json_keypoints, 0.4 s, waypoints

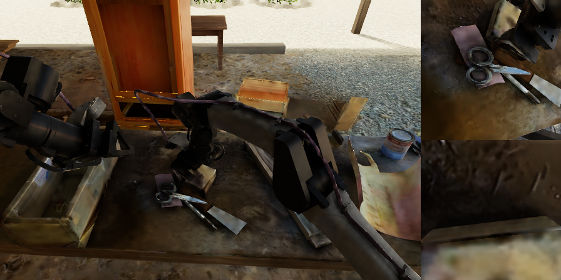R 433 63 34, 14 21 -97, 83 -56 0, 90. L 308 217 208, 45 -48 -76, -16 -88 45, 90. Camera -83 13 558, 78 0 -62, 0 -100 0
{"right": {"points": [415.9, 38.3, 150.1, 387.3, 93.9, 34.0, 478.1, 32.6, 34.0]}, "left": {"points": [253.8, 274.1, 298.4, 298.6, 169.1, 232.4, 316.6, 265.1, 182.8]}}

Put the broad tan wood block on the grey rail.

{"right": {"points": [416.7, 39.0, 146.6, 387.7, 94.4, 30.4, 478.5, 33.0, 30.2]}, "left": {"points": [253.9, 274.0, 298.6, 298.6, 168.9, 232.7, 316.8, 264.8, 183.0]}}
